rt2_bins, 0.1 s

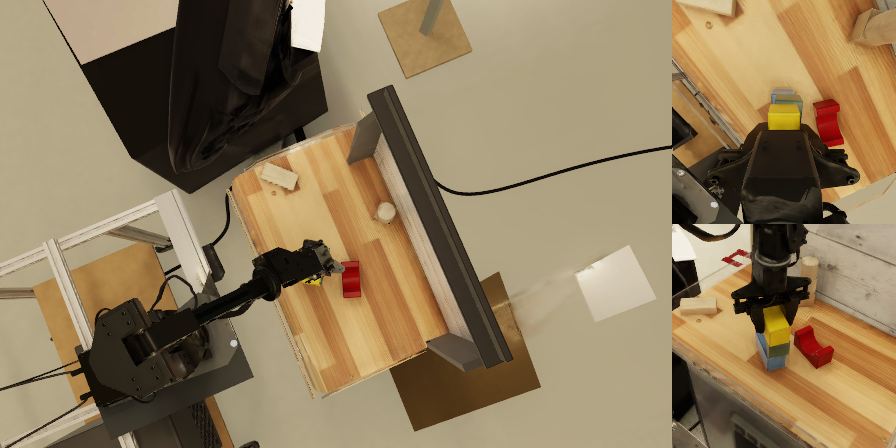R 246 27 79, 3 1 -100, 85 -53 2, 28. Camera 265 -16 1220, 3 8 -100, 92 -39 0

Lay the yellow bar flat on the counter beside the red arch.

0 127 126 132 128 130 126 166
